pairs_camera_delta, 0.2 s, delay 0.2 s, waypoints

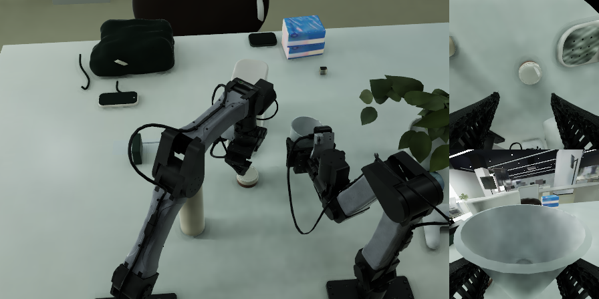R 208 -23 1331, -26 -65 71, 96 -8 27, 79. L 60 29 1336, 6 64 77, 41 -72 56, 86. Camera 1123, 0 -67 -75

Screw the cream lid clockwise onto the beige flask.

R: position x=+21 y=+15 z=+10 rotation rx=+2.3 ry=+5.4 rz=-7.0 grip=-7 | L: position x=-3 y=+19 z=+35 rotation rx=-1.2 ry=-3.2 rz=+2.0 grip=-1
